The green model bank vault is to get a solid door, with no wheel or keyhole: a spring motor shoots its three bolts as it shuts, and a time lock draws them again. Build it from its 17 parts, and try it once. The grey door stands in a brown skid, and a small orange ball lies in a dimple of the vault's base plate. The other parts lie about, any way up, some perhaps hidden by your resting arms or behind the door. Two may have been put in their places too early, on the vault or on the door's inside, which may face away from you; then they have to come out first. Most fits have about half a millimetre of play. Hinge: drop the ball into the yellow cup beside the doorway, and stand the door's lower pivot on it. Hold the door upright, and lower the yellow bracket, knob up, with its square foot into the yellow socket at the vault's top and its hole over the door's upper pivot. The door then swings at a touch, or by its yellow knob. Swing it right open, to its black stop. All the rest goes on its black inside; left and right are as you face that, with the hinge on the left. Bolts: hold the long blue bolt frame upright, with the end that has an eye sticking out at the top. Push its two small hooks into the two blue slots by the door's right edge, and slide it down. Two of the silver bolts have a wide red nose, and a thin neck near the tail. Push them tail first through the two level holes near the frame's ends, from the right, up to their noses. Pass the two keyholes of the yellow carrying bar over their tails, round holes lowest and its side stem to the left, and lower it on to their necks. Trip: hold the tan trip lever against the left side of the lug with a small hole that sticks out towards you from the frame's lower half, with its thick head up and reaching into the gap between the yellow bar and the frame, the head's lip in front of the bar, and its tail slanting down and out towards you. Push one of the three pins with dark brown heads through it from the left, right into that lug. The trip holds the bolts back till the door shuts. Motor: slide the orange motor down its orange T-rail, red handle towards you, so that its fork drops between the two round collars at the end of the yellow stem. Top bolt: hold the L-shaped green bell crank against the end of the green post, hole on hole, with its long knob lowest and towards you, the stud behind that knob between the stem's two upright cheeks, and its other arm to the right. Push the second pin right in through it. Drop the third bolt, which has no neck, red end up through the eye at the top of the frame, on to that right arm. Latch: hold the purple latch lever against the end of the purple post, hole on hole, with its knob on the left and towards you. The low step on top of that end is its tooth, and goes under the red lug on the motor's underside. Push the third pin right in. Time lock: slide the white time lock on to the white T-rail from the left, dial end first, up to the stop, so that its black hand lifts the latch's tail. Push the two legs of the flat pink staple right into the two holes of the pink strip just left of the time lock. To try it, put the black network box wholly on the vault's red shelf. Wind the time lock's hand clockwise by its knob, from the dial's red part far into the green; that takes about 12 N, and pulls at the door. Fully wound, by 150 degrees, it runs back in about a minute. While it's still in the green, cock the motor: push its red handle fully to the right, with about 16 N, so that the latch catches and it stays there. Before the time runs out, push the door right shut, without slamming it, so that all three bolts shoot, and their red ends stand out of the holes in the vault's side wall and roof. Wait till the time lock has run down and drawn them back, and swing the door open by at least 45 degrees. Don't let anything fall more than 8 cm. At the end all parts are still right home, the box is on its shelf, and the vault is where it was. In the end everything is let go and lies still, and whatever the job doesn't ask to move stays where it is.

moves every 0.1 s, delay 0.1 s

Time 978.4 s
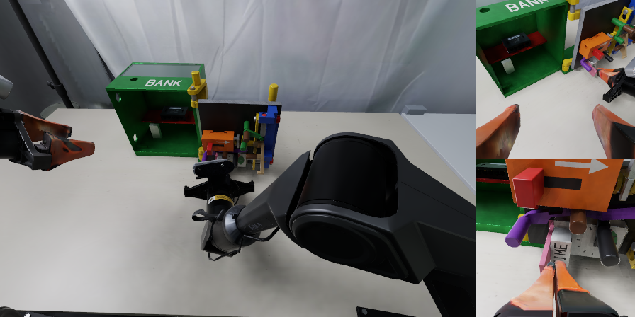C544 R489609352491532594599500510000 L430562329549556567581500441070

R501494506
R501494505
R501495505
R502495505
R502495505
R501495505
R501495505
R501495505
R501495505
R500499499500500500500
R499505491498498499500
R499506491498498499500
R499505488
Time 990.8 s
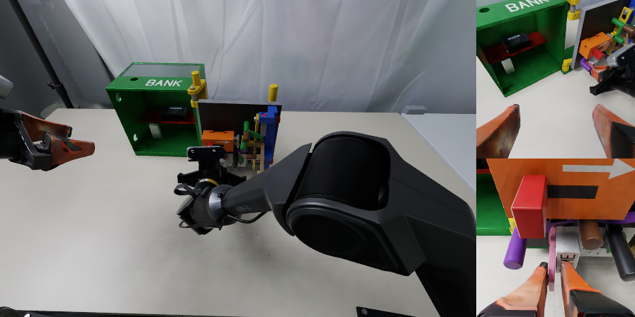C544 R487610356503547588600502496013 L430562329549556567581500441070

R498501496
R498501496
R498501496
R498501496
R498501494
R498501492
R497501487
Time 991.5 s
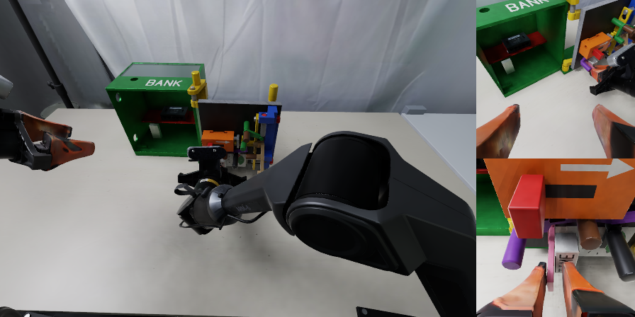C544 R487610356503547588600501496016 L430562329549556567581500441070

R496500482
R497498474500500500507
R497496468500500501507
R502489465501497501515
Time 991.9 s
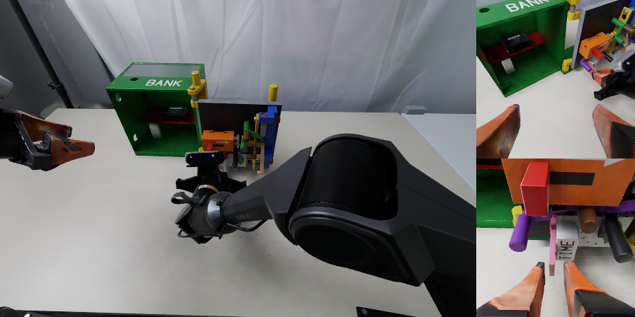C544 R486609350502547588600501497022 L430562329549556567581500441070

R506482465502493500512
R509477468504490500522
R510473472505488500516
R510473480505488500518
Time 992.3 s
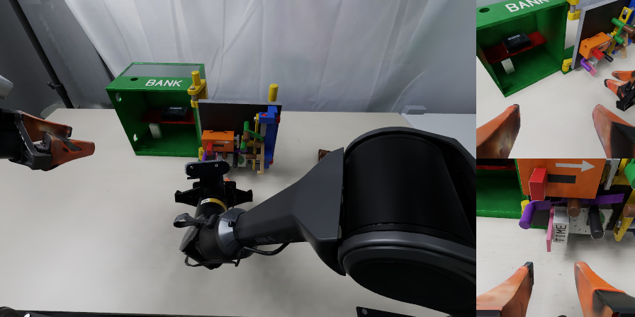C544 R489603339494545589600501506048 L430562329549556567581500441070

R510474486505489500511
R507480492504491500511
R504485494503492500506
R501493497501495500500
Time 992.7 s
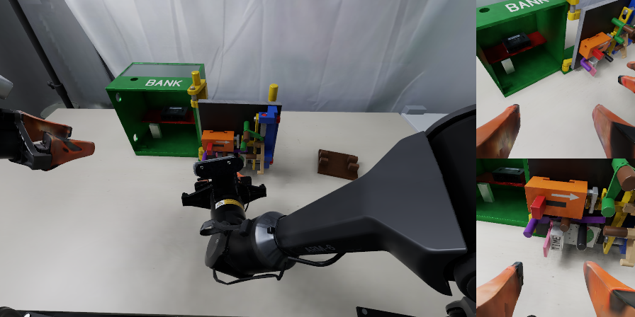C544 R492595336484540590599500517064 L430562329549556567581500441070

R500498498
hold
hold
hold
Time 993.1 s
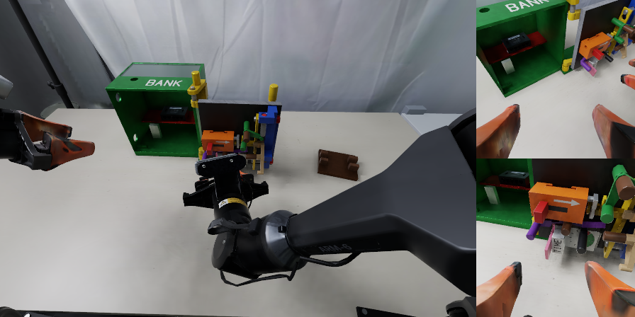C544 R492594336483540590598500519064 L430562329549556567581500441070

hold
hold
hold
hold
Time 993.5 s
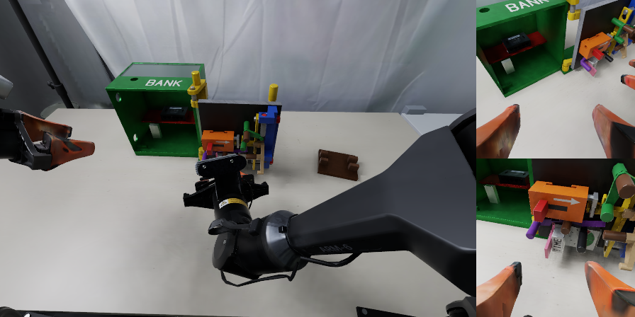C544 R492594335483541590598500519064 L430562329549556567581500441070

hold
hold
hold
hold
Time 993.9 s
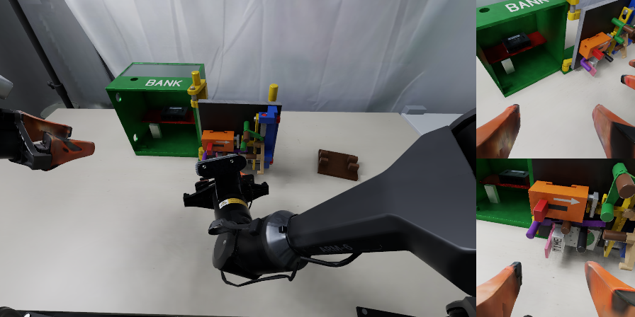C544 R492594335483541590598501519064 L430562329549556567581500441070

hold
hold
hold
hold
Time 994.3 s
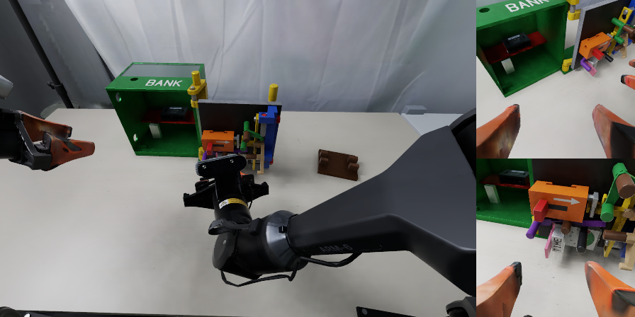C544 R492594335483541590598501519064 L430562329549556567581500441070

done
